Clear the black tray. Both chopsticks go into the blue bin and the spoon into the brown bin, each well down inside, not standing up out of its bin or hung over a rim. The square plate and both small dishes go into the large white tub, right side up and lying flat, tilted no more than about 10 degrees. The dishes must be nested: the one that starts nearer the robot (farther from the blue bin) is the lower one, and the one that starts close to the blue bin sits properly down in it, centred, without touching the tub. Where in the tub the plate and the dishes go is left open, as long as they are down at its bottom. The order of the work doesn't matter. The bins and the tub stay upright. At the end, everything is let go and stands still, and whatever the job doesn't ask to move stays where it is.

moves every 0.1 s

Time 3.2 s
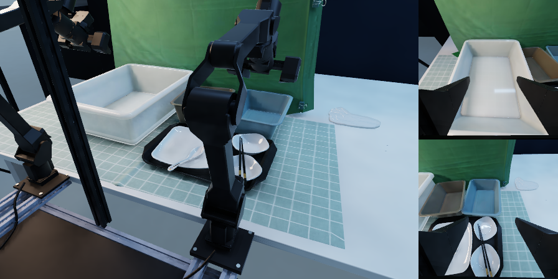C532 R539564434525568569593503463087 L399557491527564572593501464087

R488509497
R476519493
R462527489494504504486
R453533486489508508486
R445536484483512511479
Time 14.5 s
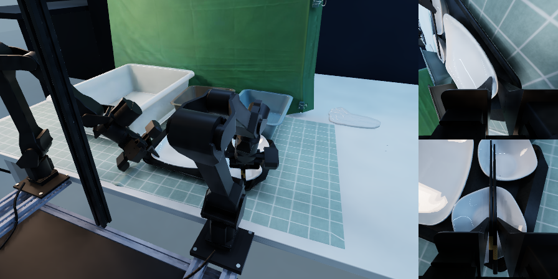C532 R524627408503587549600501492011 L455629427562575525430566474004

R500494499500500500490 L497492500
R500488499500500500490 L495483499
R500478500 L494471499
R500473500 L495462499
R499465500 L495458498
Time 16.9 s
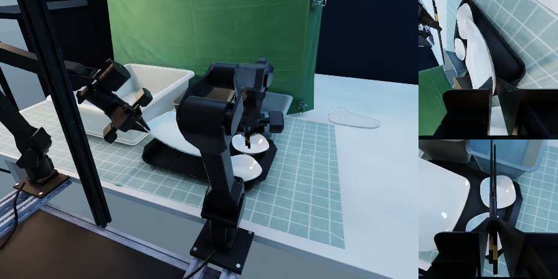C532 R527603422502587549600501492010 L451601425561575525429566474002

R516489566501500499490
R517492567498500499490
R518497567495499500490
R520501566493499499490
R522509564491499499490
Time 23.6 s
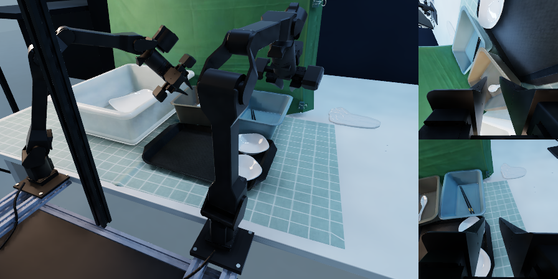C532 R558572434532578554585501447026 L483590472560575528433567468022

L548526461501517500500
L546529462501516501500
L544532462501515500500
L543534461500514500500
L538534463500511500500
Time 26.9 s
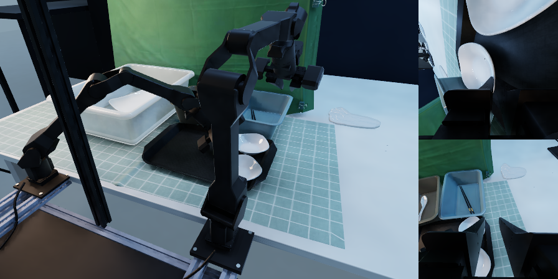C532 R558572434532578554585501447026 L521628442564576509425565491001

hold
L499494501500499500500
L500486500500498500500
L497477494500497499499
L495468487500496498499
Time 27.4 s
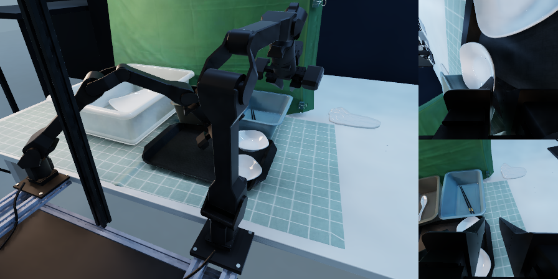C532 R557573434532578554585502447026 L521622441564576511425565489001

L491472473500495497499
L488478462500494497499
L485490451499494498499
L483497444499493498499
L483501444499493497499
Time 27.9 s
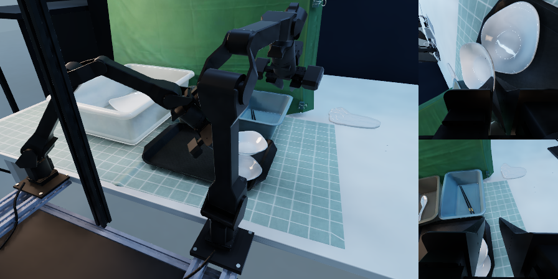C532 R557573434532578554585502447026 L514615419566573518429568482001

L484501449499494497499
L489506463500495497499
L492512474500496498499
L496520488
L499522494
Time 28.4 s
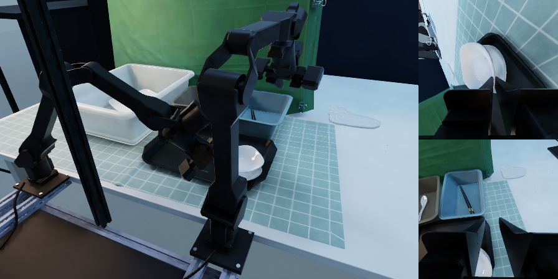C532 R557573434532578554585502447026 L510620404567571523433571478001

L500513499
L500504499
hold
hold
hold
L501498501
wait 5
L502503501499500501499
L503507502498500501499
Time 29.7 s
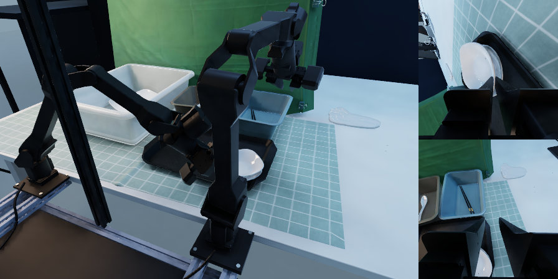C532 R557573434532578554585502447026 L510623404567571523433570477001

L503509502497499501499
L503510502497499501499
L502505501
L500503499
L499502500500500501514
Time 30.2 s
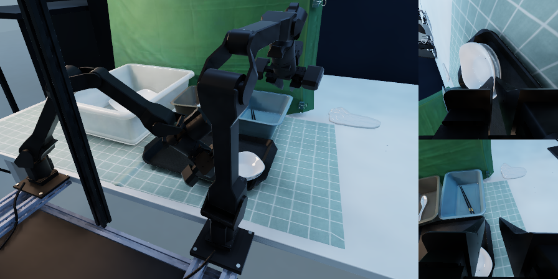C532 R557573434532578554585502447026 L511625405566572521432569475002

L499502500500500501509
L499501500500500501507
L499501500500500500495
L494496498500500500505
L489491498
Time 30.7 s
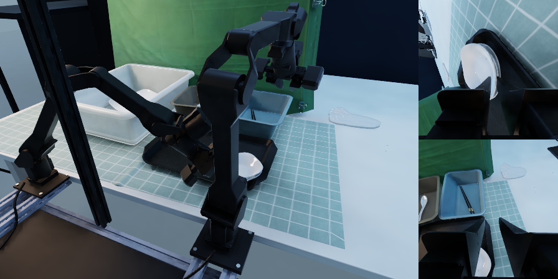C532 R557572434532578554585502447026 L509624405566572521432569474009

L487489500500503505507
L488492503500506509508
L489493505500508511515
L489494507500509513510
L493496504500506509505
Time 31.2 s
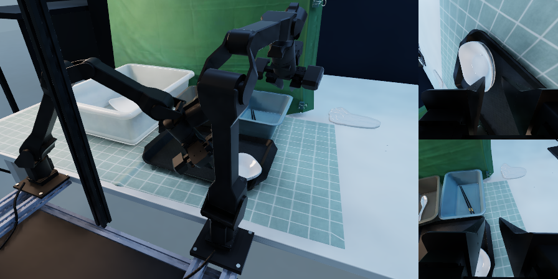C532 R558572434532578554585502447026 L504621406555582514420557482028

L498497501499502503500
hold
hold
hold
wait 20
L506511503
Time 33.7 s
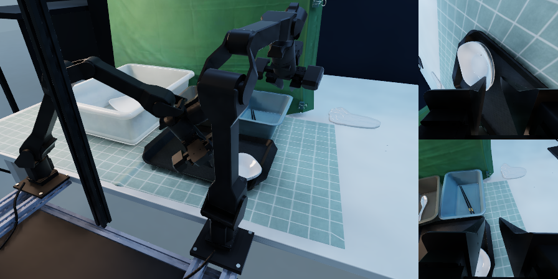C532 R557572434532578554585502447026 L504620406554583513419555482026

L512522503
L513522504
L512517503
L507508502
L502503500
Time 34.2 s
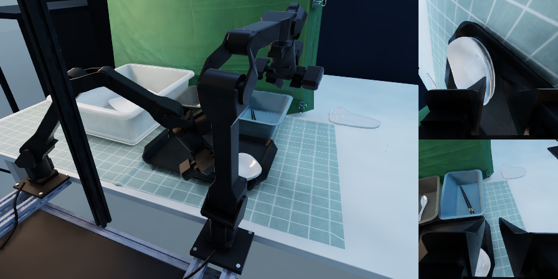C532 R557572434532578554585502447026 L508629408554583513419555482026

L501499500501500499474
L501499501501500499474
L500500500500500500488
L498503501500500501494
L499495501500500500494
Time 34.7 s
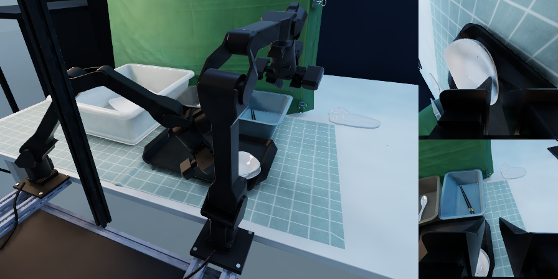C532 R557572434532578554585502447026 L509628407555583513419556483006

L499488500500500500494
L498477500
L497470501
L492464501
L486463501
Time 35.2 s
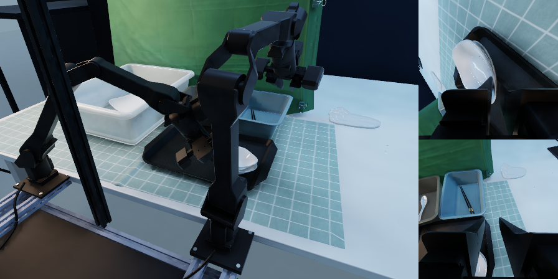C532 R557572434532578554585502447026 L506617408553584513418555482004

L485465502
L486471502
L493483499
L499492499
L502497499
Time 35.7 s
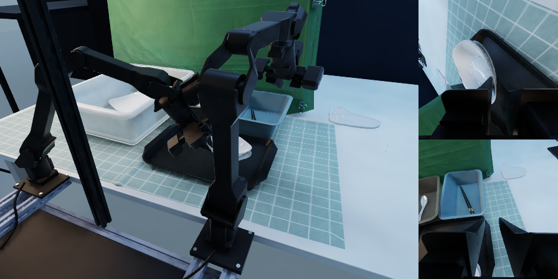C532 R557572434532578554585502447026 L501609409554584513418555482004

L502496500
L502495500
L502496499
L501497500
L501497500
hold
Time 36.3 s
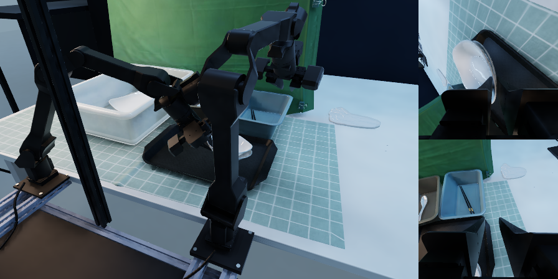C532 R557572434532578554585502447026 L502608409554583513419556482004

hold
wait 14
L490494510500500501496
L482486519
L470475530501500503496
L463468535501500504496
